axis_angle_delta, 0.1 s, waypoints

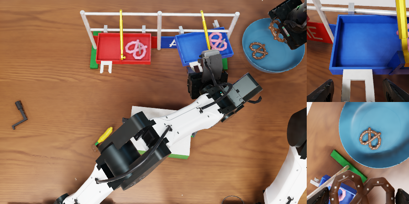R 480 -301 213, 35 2 -94, -78 -55 -30, 66. L 410 -90 117, 83 28 -48, 26 -96 -9, 51. Camera 28 32 901, 33 1 -94, 1 -100 -1

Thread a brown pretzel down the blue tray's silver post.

right position: 0.0 0.0 0.0; rotation: 0.49 0.84 -0.23 0.4; gripper: 6.3
left position: 0.3 0.4 -0.5; rotation: 0.24 0.97 -0.10 1.6; gripper: 5.1
